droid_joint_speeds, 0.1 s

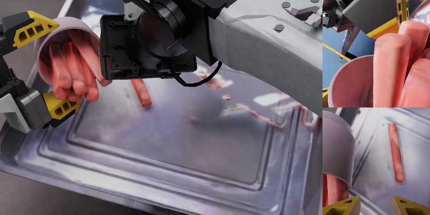R joints 42 102 92 -50 -2 32, 323 77 378, 34 38 -86, 25 -92 -30, 30. L joints 17 93 27 65 78 59, 332 165 373, 49 -87 -1, -46 -25 -85, 84. Camera -2 0 845, 48 7 -87, 3 -100 -6

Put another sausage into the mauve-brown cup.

[0.14, -0.28, -0.85, 0.98, 0.38, -0.28, 0.68, 0.09, -0.10, -0.07, 0.08, -0.03, -0.11, 0.22]
